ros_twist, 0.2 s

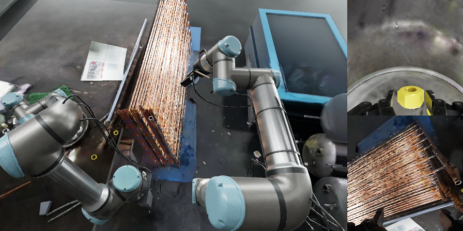R 457 31 361, 26 43 -87, -86 50 -1, 87. L 240 800 40, 0 0 -100, 90 44 0, 53. Camera -164 45 1037, 51 4 -86, 11 -99 2

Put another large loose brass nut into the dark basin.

right_twist: {linear: {x: 0.000, y: 0.000, z: 0.000}, angular: {x: 0.00, y: 0.00, z: 0.00}}
right_gripper: {position: 0.087}
left_twist: {linear: {x: -0.092, y: -0.044, z: 0.172}, angular: {x: -0.01, y: 0.00, z: 0.47}}
left_gripper: {position: 0.061}
